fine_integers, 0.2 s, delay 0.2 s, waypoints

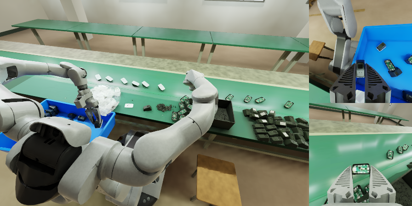R 803 -408 80, 61 -34 -72, -29 -94 19, 72. L 274 260 55, -32 -28 -90, -29 94 -19, 34. Camera -82 -273 751, 67 21 -71, 30 -95 1
80266,-40835,8006,26583,-2978,9959,7190,27419,25998,5533,3656,-27309,3425,3427

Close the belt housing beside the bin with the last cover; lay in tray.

80275,-40833,8017,26641,-2866,9955,6346,23966,27406,1463,3653,-26852,2128,2382
